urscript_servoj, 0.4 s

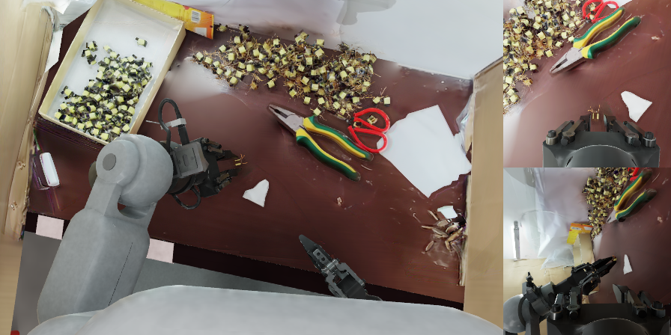R joints 52 -63 -147 117 86 -21 -29, 189 -99 120, 68 68 -28, -18 -21 -96, 48. L joints 74 -84 -15 -110 58 29 70, 328 22 15, 26 -45 -85, -93 -34 -11, 22. Camera 117 -20 1079, 19 1 -98, 7 -100 0
servoj([0.9089, -1.0940, -2.5742, 2.0461, 1.4953, -0.3604, -0.4996]) # right
rq_move(117) # right
servoj([1.2931, -1.4580, -0.2659, -1.9168, 1.0093, 0.5145, 1.2168]) # left
rq_move(193) # left

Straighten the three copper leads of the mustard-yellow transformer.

rq_move(119) # right
servoj([1.2254, -1.3806, -0.2979, -1.8321, 0.7956, 0.4851, 1.2474]) # left
